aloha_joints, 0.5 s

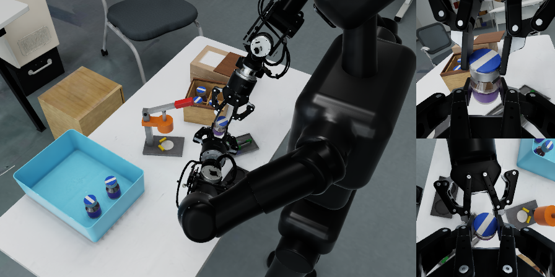R joints 114 -21 -31 104 79 -21 -10, 329 -7 190, 20 44 -88, 95 14 28, 36. L joints -50 31 3 -90 -46 -22 -1, 340 -11 147, 36 -91 -23, -92 -31 -23, 42. Camera -55 756 1068, 33 -58 -75, -86 -50 1
[-0.869, 0.544, 0.051, -1.574, -0.795, -0.392, -0.023, 0.48, 1.981, -0.372, -0.538, 1.816, 1.382, -0.364, -0.173, 0.41]

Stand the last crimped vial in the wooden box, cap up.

[-0.870, 0.545, 0.051, -1.576, -0.795, -0.392, -0.024, 0.70, 1.981, -0.372, -0.538, 1.816, 1.381, -0.365, -0.173, 0.35]
